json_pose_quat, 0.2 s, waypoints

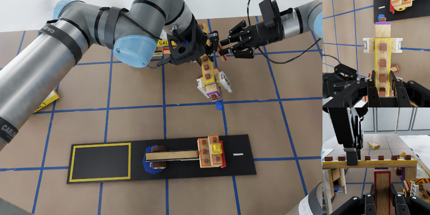R 648 -212 239, 0 89 -46, 100 0 0, 31. L 584 -145 270, 0 -49 -87, -1 87 -49, 31. Camera 197 -27 807, 40 4 -92, -3 -100 -6
{"right": {"position": [0.648, -0.212, 0.239], "rotation": [0.367, -0.606, -0.602, -0.368], "gripper": 0.031}, "left": {"position": [0.584, -0.145, 0.270], "rotation": [0.001, 0.003, -0.968, 0.252], "gripper": 0.031}}

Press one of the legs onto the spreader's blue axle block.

{"right": {"position": [0.647, -0.208, 0.237], "rotation": [0.368, -0.606, -0.602, -0.368], "gripper": 0.000}, "left": {"rotation": [0.001, 0.003, -0.968, 0.253], "gripper": 0.000}}
